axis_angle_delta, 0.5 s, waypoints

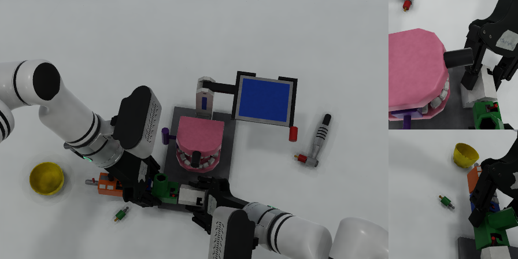R 312 18 55, 39 60 -69, 90 -11 42, 29. L 321 85 58, -19 -45 -87, -98 11 16, 28. Camera 91 13 1029, 33 1 -94, 3 -100 0

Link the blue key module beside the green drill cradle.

right position: -0.2 0.6 0.4; rotation: 0.93 -0.10 0.35 1.1; gripper: 0.0
left position: -0.2 -1.0 0.2; rotation: -0.72 -0.55 -0.42 1.7; gripper: 0.0
